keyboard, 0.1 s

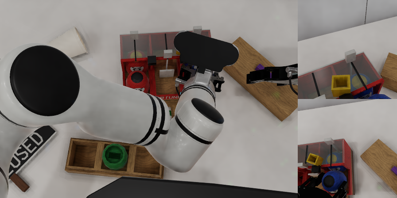R 224 575 261, -26 92 29, 96 26 5, 59. L 114 656 313, 18 77 61, 95 4 -32, 52. Camera 764, 0 93 36, 100 0 0

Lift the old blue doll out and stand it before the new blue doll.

R> x1 L> f3 w1 x41
